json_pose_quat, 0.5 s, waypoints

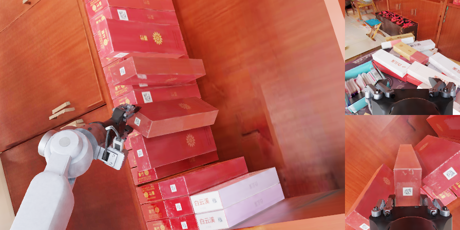R 458 -758 372, 54 -81 -23, -68 -27 -68, 47. L 299 323 378, 78 -23 -58, -27 -96 1, 90. Camera 18 -19 1227, 36 -66 -65, -2 -71 71
{"right": {"position": [0.458, -0.758, 0.372], "rotation": [0.065, 0.502, -0.601, 0.619], "gripper": 0.047}, "left": {"position": [0.299, 0.323, 0.378], "rotation": [0.069, 0.881, -0.118, 0.453], "gripper": 0.090}}

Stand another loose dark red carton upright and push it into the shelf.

{"right": {"position": [0.466, -0.764, 0.378], "rotation": [0.159, 0.566, -0.562, 0.583], "gripper": 0.001}}
